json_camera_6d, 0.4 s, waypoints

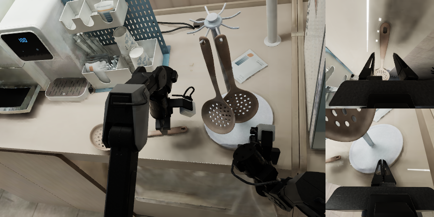R 260 90 919, 8 -48 88, 99 10 -4, 0. L 8 55 1006, 11 52 85, 0 85 -52, 47. Camera 871, -29 -54 -79
{"right": {"position": [0.260, 0.090, 0.919], "rotation": [0.064, -0.874, -0.482, 0.994, 0.097, -0.043], "gripper": 0.000}, "left": {"position": [0.008, 0.055, 1.006], "rotation": [0.994, -0.056, -0.097, -0.003, 0.852, -0.524], "gripper": 0.047}}

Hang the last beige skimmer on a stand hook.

{"right": {"position": [0.276, 0.110, 0.932], "rotation": [0.034, -0.902, -0.431, 0.992, 0.082, -0.094], "gripper": 0.000}, "left": {"position": [0.010, 0.071, 1.032], "rotation": [0.993, -0.055, -0.100, -0.006, 0.849, -0.528], "gripper": 0.047}}
